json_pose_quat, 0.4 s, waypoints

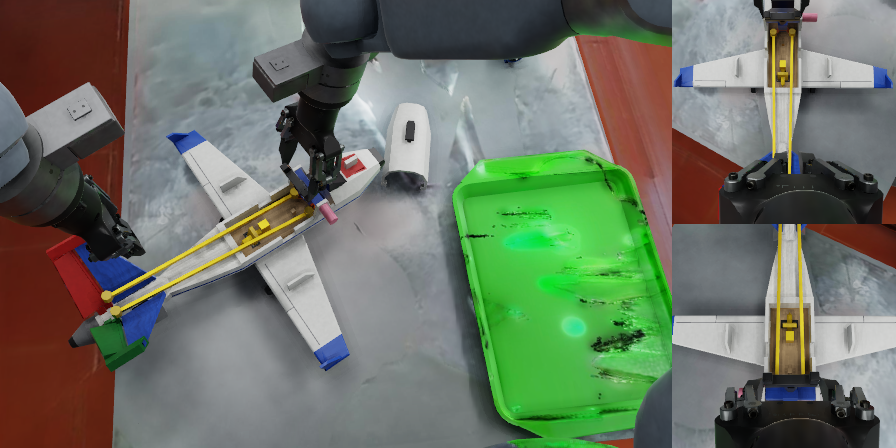R 505 -65 146, -7 26 -96, 98 21 -1, 60. L 444 150 245, 4 -16 -99, -98 -20 -1, 13. Camera 113 41 900, 38 -16 -91, -38 -92 0
{"right": {"position": [0.505, -0.065, 0.146], "rotation": [0.107, -0.622, -0.772, -0.080], "gripper": 0.060}, "left": {"position": [0.444, 0.150, 0.245], "rotation": [0.050, 0.773, -0.629, 0.067], "gripper": 0.013}}

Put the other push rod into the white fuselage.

{"right": {"position": [0.504, -0.066, 0.145], "rotation": [0.091, -0.623, -0.774, -0.070], "gripper": 0.019}, "left": {"position": [0.445, 0.151, 0.245], "rotation": [0.052, 0.771, -0.632, 0.064]}}
